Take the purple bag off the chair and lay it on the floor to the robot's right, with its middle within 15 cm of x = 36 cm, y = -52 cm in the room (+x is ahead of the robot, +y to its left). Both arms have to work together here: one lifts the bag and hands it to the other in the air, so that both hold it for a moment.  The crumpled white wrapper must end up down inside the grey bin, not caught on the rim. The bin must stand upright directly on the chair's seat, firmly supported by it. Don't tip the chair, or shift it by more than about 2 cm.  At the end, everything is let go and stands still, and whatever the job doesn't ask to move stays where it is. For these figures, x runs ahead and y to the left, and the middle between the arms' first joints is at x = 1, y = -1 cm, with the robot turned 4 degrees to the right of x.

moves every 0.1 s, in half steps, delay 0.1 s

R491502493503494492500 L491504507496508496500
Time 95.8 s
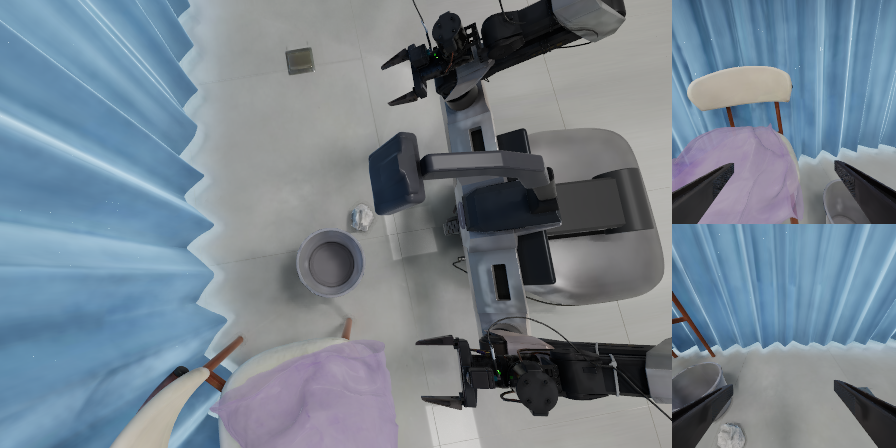C581 R535684369417554489488501599095 L545663205404528494496507600094

R481504488504486484500 L482506516493516491500
R466514479506480477500 L469514529491528487494
R459524466505472470500 L462520534490532483494
R457542468509474467500 L460532540490536481492
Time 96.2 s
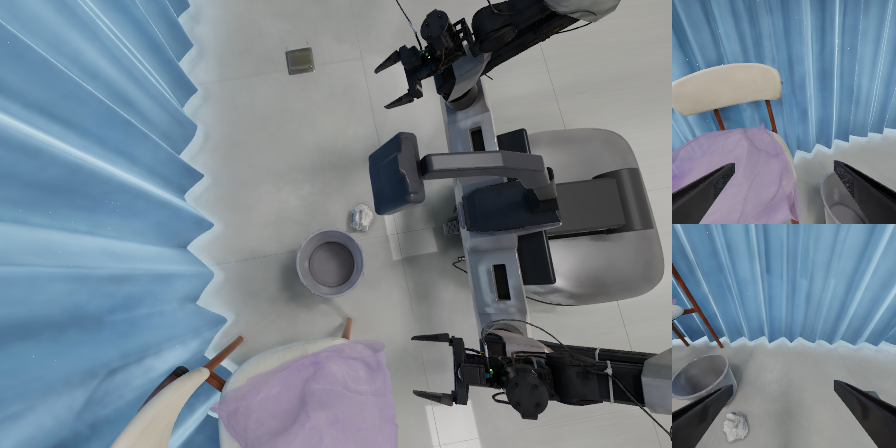C581 R530685365424563482476498597095 L540665209406535507512513598090

R458552460509470467500 L460538540488536481495
R464564456511470467500 L466544541490534481494
R469568447507468469500 L468544539490532483500
R480558462506478477500 L475534530491524487500
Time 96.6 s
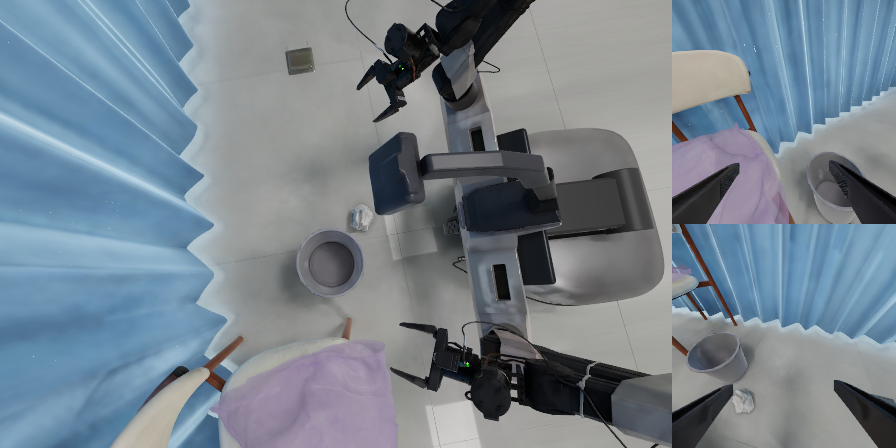C581 R522693358440576473457498590095 L534672216414545522534520592083

R485560464508482479500 L481536530493522487495
R486564458508478481500 L481536532493524489495
R485570452508476481500 L482538538493526489500
R490574455510478481500 L483544532489524489495
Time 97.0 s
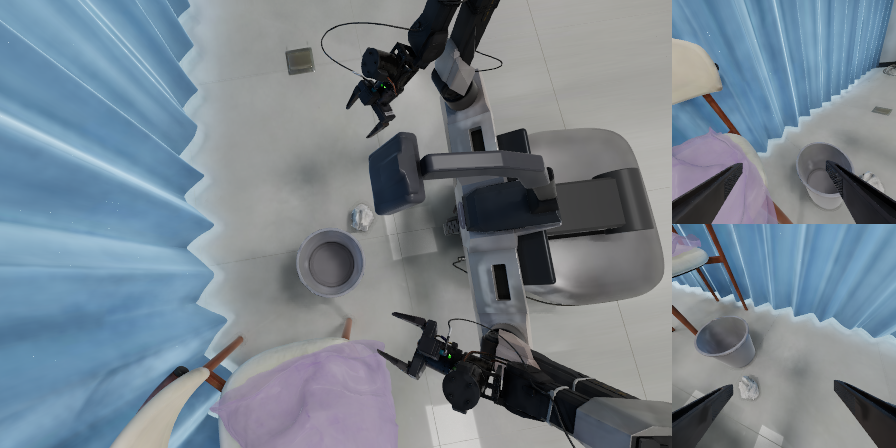C581 R518703350452582470446499584095 L530678221421553531548523585078

R497576453510478481500 L484544537493526489495
R499576452508478483500 L485544535493524489500
R501556468505484486500 L490532523495516493500
R505556470507486489500 L491534525495518493495
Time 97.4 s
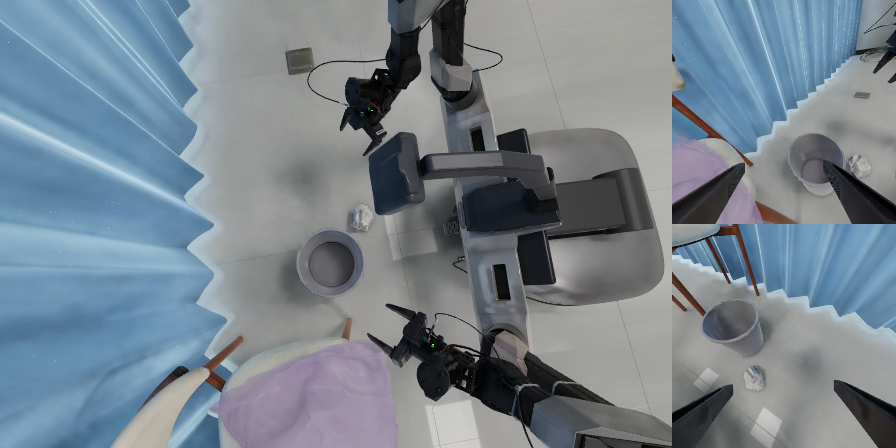C581 R516715343463587469436500577095 L527686227430560539561524575074

R502560464507484491500 L491540531493522493495
R504572456507480489500 L490550537493524491500
R507556471505486490500 L493536527495518493500
R509556471505488490500 L495538528495518493495
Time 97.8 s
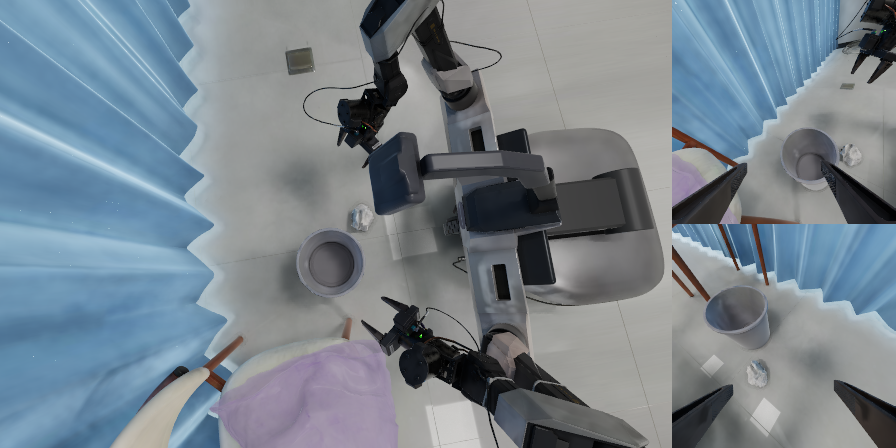C581 R515725336470590468428501570095 L526693232437564544572525565069

R510562465507486493500 L495542534494522495495
R510574459507482491500 L494552540493524493500
R515556473505486490500 L497542528495518493500
R513556473505488492500 L497544528495518493500
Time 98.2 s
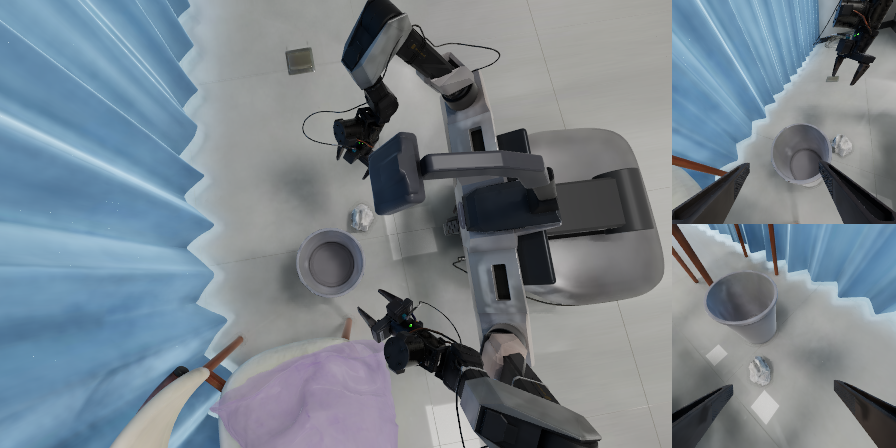C581 R516735330476592469423501564095 L525701237446568548580525554065

R511560467505486494500 L495550532492522495500
R514574459505484494500 L496560540493526493500
R517556474505488494500 L501544530497518494500
R519556474505488494500 L501548530496518496495
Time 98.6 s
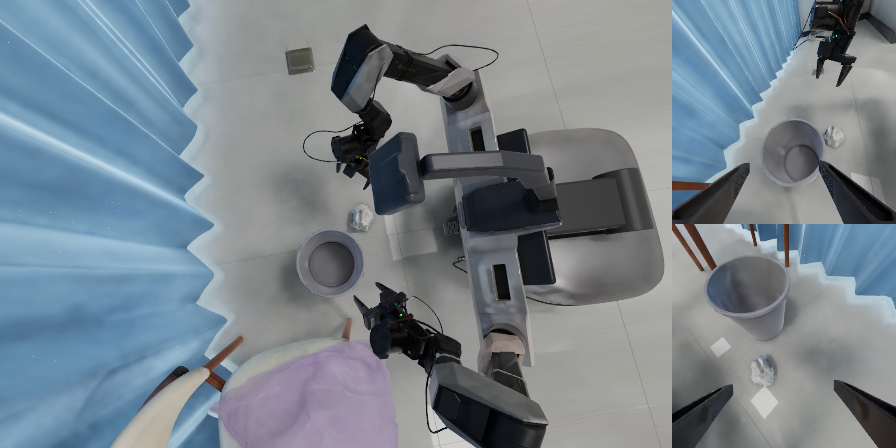C581 R517745324480593469418501557095 L524710242454573551587525542065

R517562470505486494500 L499556534494522497495
R518574464505484494500 L500570540492526495500
R520556478505490494500 L505552531497518494500
R520556478504490496500 L505552531496516496500
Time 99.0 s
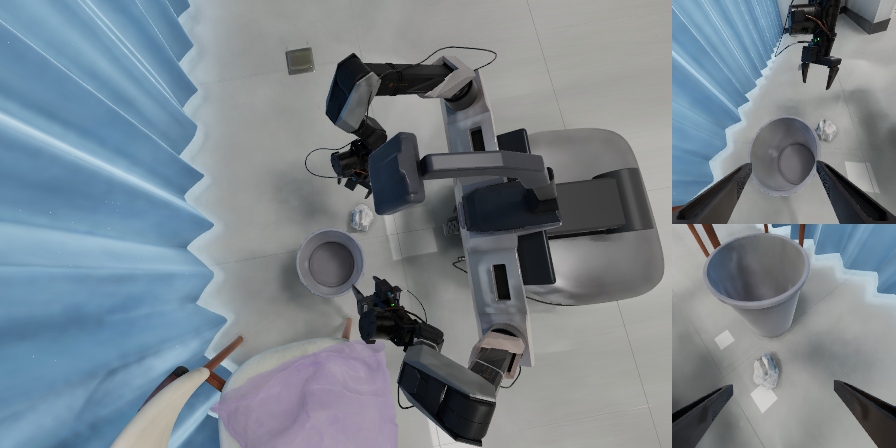C581 R518755318484594469414502551095 L523720247463576554592525529061

R519562472504488498500 L503558532496520498500
R522574464504486498500 L504572539494524497500
R524556478504488496500 L507554527496518496500
R524556478502488496500 L509554527496516496500
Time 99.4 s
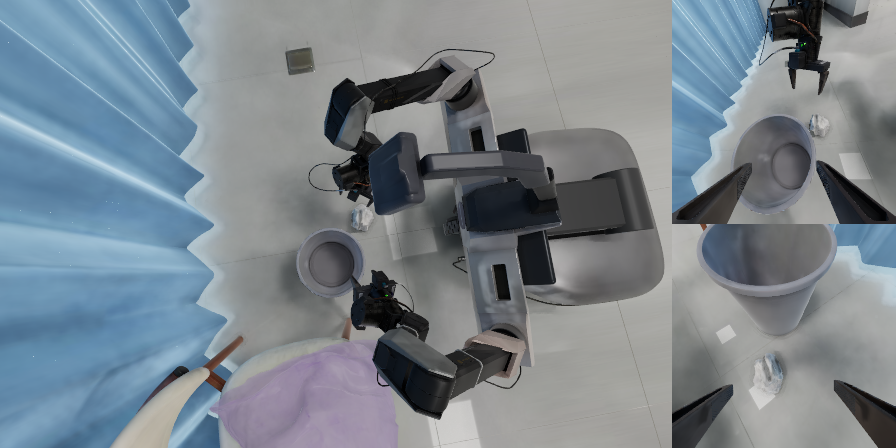C581 R521766313486594470410501544095 L524731252470578555595525516061

R523562474502488498500 L507560529496520500500
R523568468502488498500 L509570533496522500500
R528556479504488496500 L512554525496516498500
R524546484504490496500 L510546521498512498500
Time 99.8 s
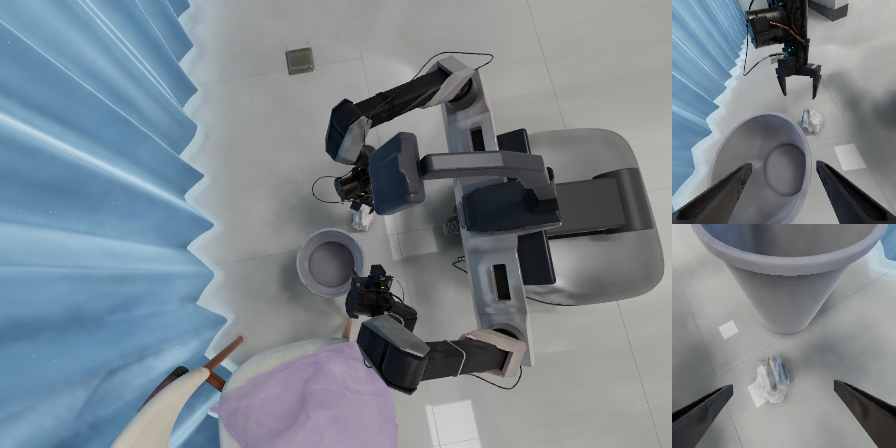C581 R522775308488594470407500538095 L525742257477580555597525504061

R521542486502492498500 L508540519498512500500
R517538486502492500500 L504534517500512500500
R519534490502492498500 L507530515500510500500
R515528489 L505522513500508500500
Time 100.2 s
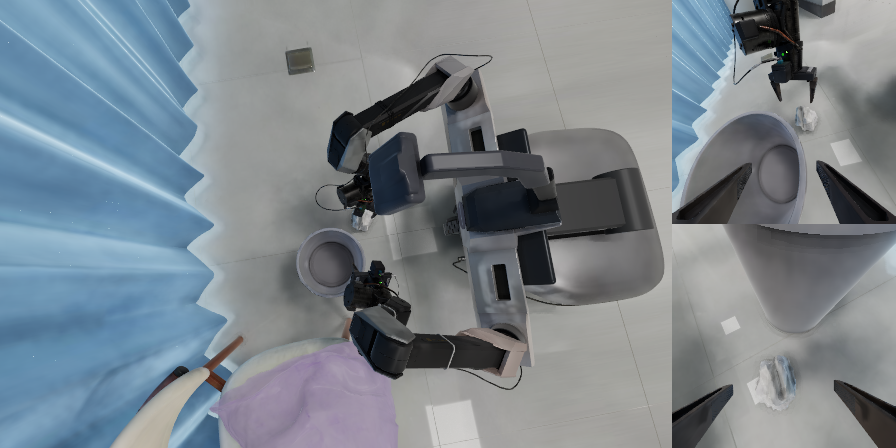C581 R524782305489595470406500534095 L525748259480581556597526497061

R513522491 L505518511500506500500
R515518493502496498500 L501514510
R515518493 L501512510500506502500
R511518495500494498500 L501512510500506502500
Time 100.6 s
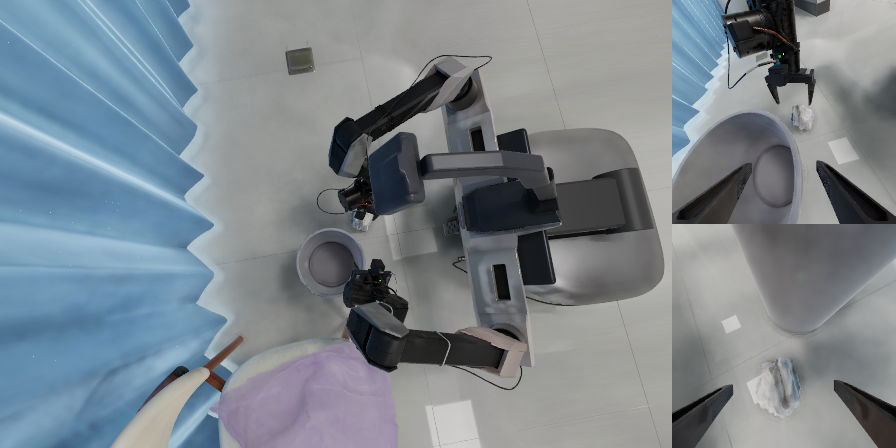C581 R525785304489595470405500533095 L526752260482581556597525494061

R513518495 L501512510500506502500
R510512499 L501508506
R508508501 L499502506
R506504501 L500498504
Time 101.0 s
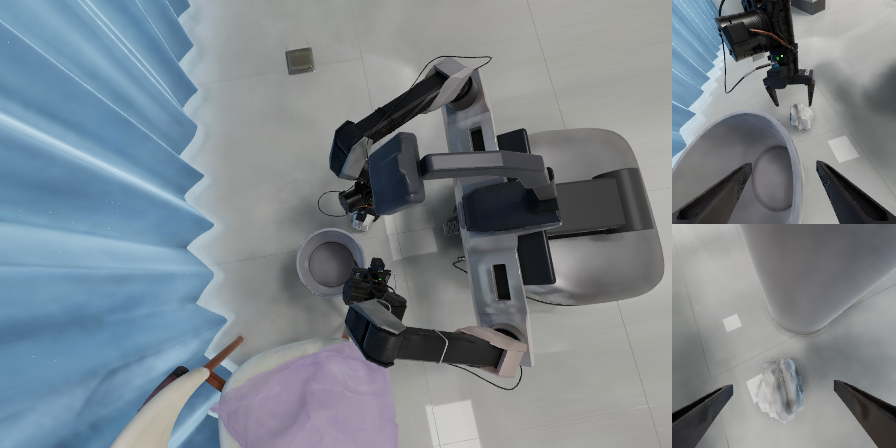C581 R526787303490595470405500531095 L526754261483581556596525492061

R506504501 L498496504
R506504501 L498496504
R506504501 L498496504
R504502500 L498496502
hold
